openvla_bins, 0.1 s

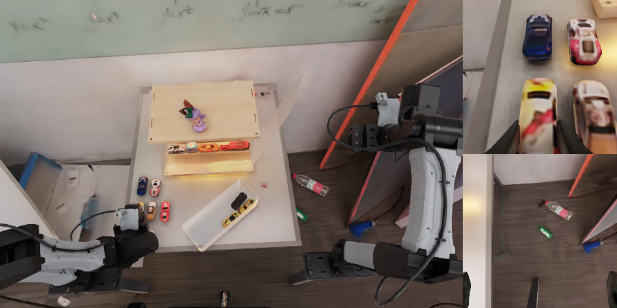R 366 -39 746, -3 0 100, 100 -3 3, 98. L -316 207 946, -7 -48 87, 100 -2 6, 26. Camera 956, 1 -47 -88

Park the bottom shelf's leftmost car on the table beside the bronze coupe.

128 128 128 128 128 128 255 128 128 128 128 128 128 40
